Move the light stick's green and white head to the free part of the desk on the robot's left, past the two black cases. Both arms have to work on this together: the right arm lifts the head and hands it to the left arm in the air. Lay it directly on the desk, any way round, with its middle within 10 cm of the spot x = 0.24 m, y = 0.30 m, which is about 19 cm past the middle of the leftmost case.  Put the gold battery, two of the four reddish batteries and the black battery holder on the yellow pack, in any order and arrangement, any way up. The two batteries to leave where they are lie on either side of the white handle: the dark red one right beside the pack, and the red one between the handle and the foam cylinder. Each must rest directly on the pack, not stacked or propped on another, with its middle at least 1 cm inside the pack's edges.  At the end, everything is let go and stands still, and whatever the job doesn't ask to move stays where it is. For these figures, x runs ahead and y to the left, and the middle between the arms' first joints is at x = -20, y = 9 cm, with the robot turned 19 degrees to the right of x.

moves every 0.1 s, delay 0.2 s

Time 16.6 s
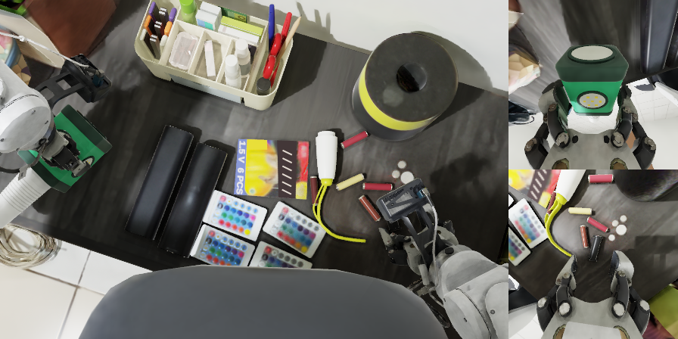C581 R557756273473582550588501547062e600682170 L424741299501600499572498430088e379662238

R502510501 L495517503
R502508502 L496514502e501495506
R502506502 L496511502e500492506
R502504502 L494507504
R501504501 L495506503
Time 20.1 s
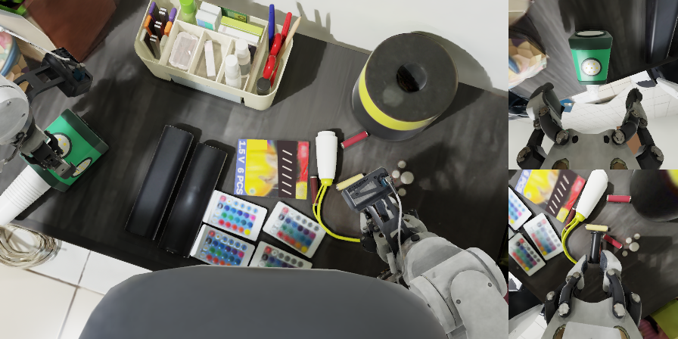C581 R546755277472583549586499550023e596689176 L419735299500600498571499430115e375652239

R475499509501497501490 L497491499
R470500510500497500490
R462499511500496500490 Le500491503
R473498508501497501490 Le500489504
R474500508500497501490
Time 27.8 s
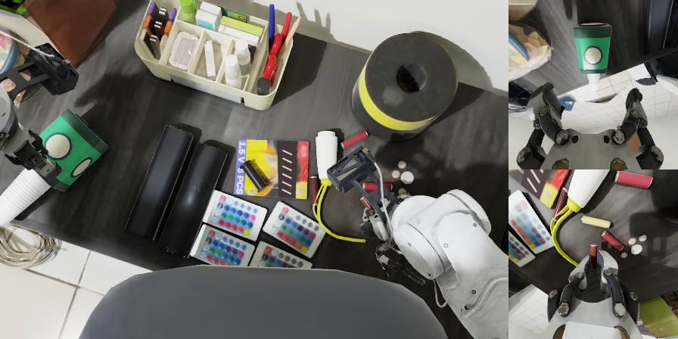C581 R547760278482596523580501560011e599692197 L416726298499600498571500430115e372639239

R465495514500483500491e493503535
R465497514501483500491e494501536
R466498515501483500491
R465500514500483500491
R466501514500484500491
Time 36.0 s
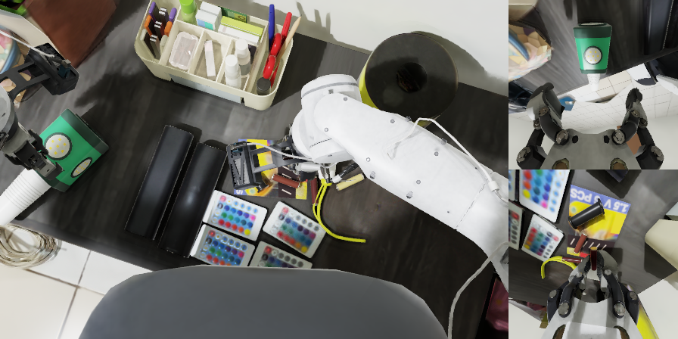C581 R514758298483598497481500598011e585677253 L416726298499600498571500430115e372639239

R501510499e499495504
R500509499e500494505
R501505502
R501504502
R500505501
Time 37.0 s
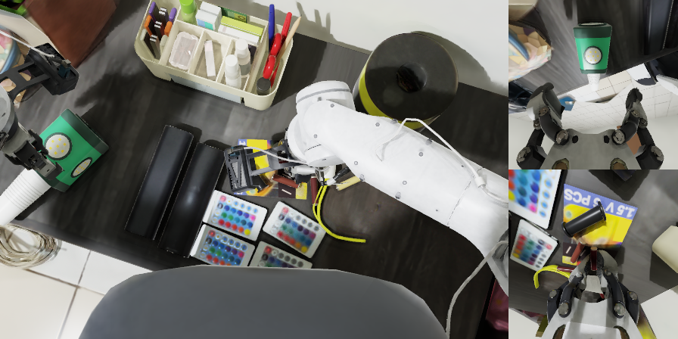C581 R513765298483598497481500598011e583676255 L416726298499600498571500430115e372639239

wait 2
R501499501500500501521
R501498500500500501521
R501484500500500500516
R499470500
R512474499500499504500
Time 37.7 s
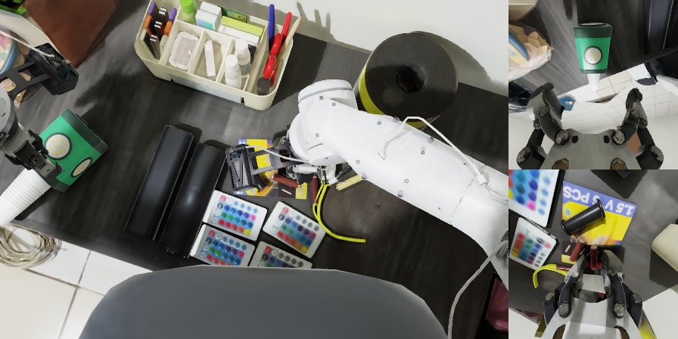C581 R514764298483598496481500598029e585675255 L416726298499600498571500430115e372639239

R526486494500499507500
R532495492499500506500
R529498489498500507500e531487483
R531499488498500509500e531486481
R534500490499500506500
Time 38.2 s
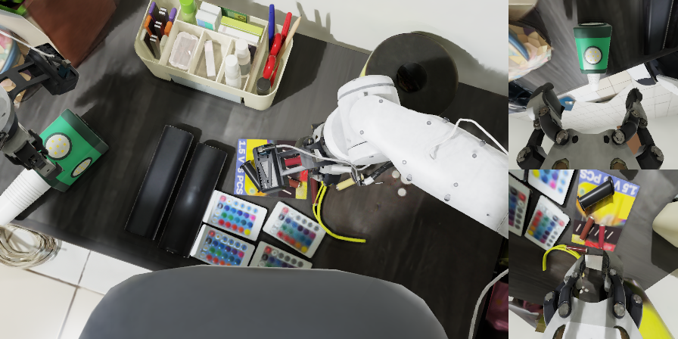C581 R523755295474596495480500598030e596670250 L416726298499600498571500430115e372639239

R530504491499500506500
R524508489499499506500
R524510491498500505500
R519508493498501504500e510490494
R512504496e506488500
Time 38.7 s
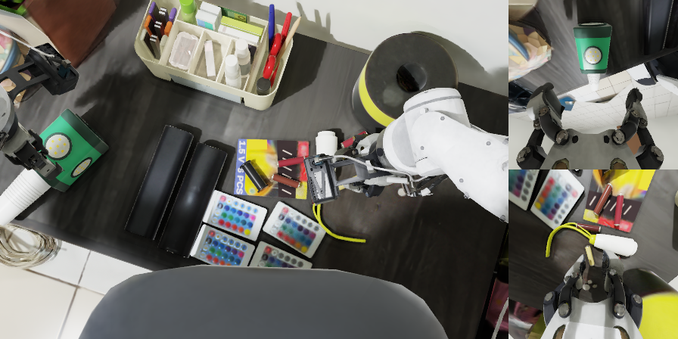C581 R536757291464593493479499598030e607666242 L416726298499600498571500430115e372639239

R507506499
R501509501
R499510499
R499509497
R499508498e498495507
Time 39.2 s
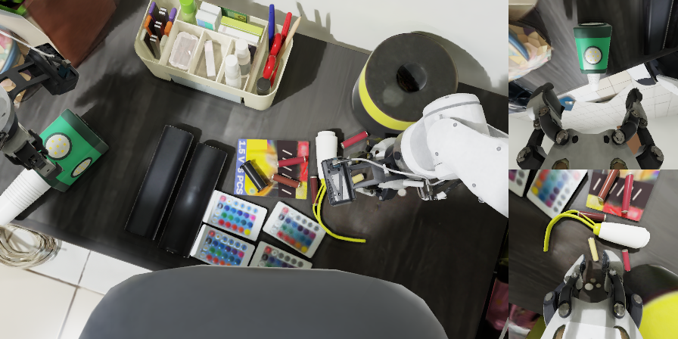C581 R541761290460592492480500598030e609664241 L416726298499600498571500430115e372639239

R499507499e498493508
R501505500
R500505501
R500505500
R499503499
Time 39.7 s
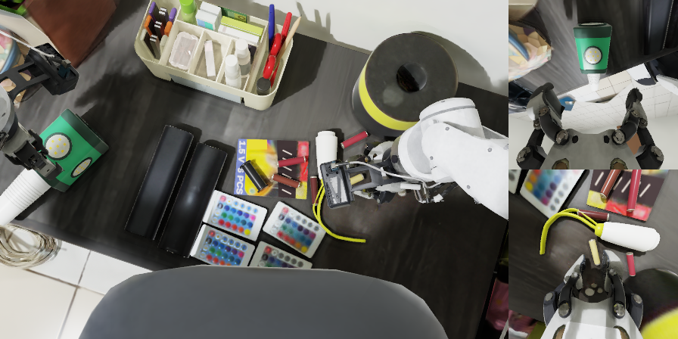C581 R541764290460591492480500598030e608663243 L416726298499600498571500430115e372639239

R499502498e500496503
R499501498e500496503
hold
hold
hold
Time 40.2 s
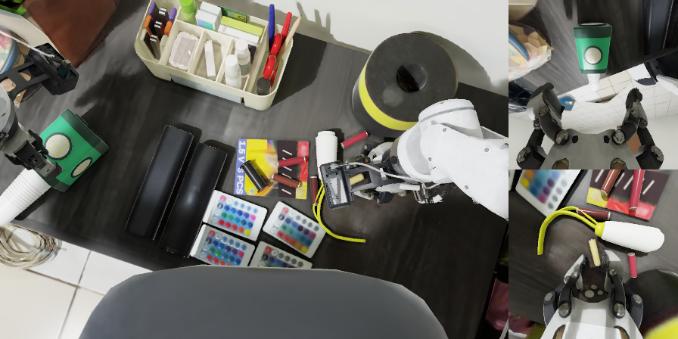C581 R541765290461592492480500598030e607663244 L416726298499600498571500430115e372639239

hold
hold
hold
hold
hold
R500500500500500501471
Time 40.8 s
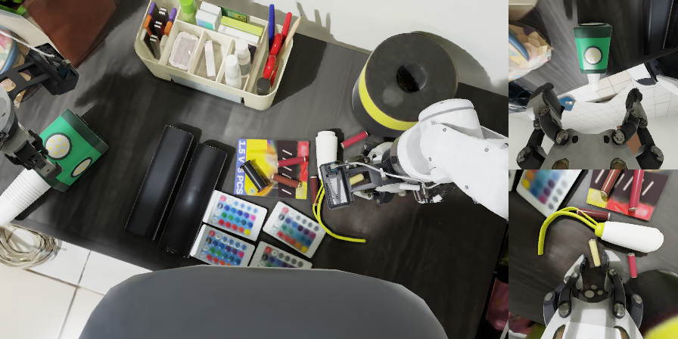C581 R541765289460591491480500598030e607662244 L416726298499600498571500430115e372639239

R500500500500500501471
R501501500500500499483
R502501500500500499491
R501501500500499500491
R501501500500499500491
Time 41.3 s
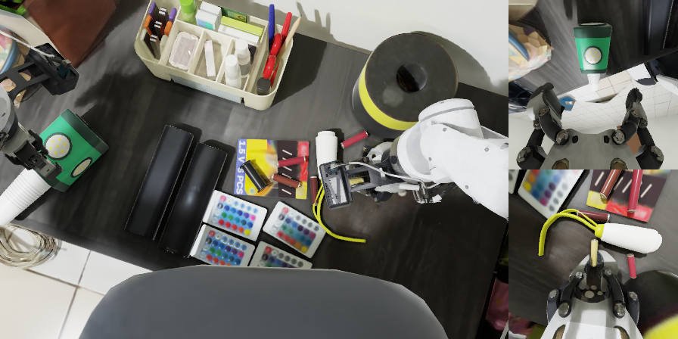C581 R540765289460591491480500598011e607662244 L416726298499600498571500430115e372639239

R501485500
R501470500
R485469507501503501491
R471477513501505501491
R467483511501504502491
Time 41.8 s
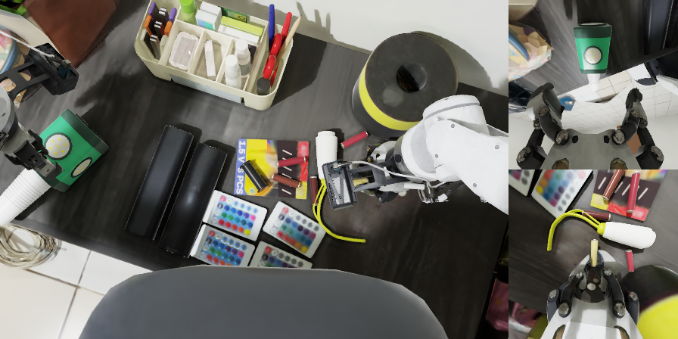C581 R541759289461592491481501598011e609660244 L416726298499600498571500430115e372639239

R466488512501505502491
R465493513501506501491
R464495512501505501491
R465497513500505501491
R464499513500506501491
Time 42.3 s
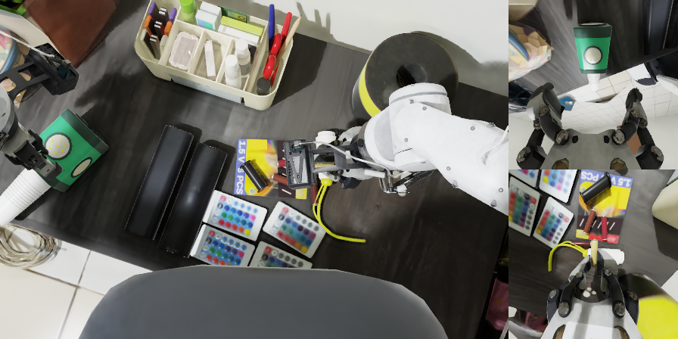C581 R526754295460592496491500600011e603661250 L416726298499600498571500430115e372639239

R465500512500506501491
R467506510500505501491
R471509509500505501491
R475509506499504501491
R479507506500503501491
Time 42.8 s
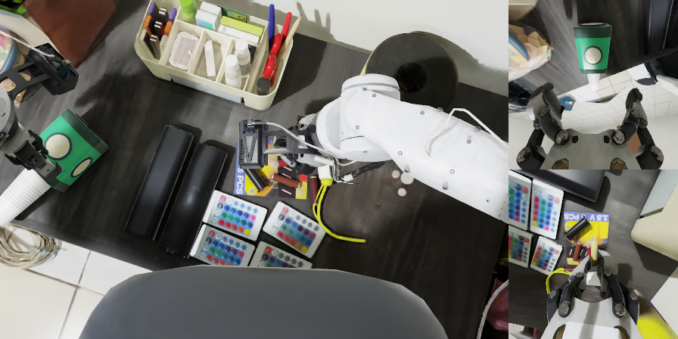C581 R510755301460592501502500600011e593665256 L416726298499600498571500430115e372639239

R486504505
R493506501
R497508501
R498509500
R498508499
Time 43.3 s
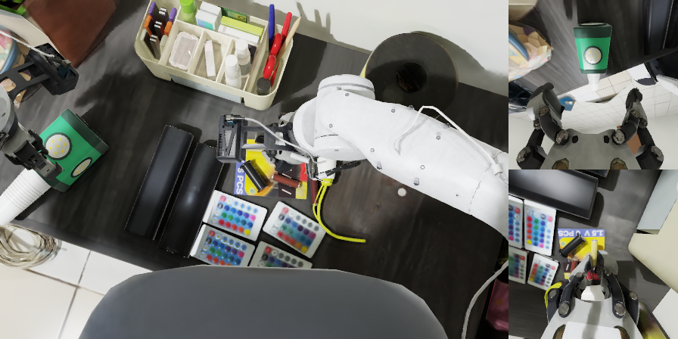C581 R503759303460591503506500600011e587668258 L416726298499600498571500430115e372639239

R498507498
R497506498
R498506499
R498506499
R498505499
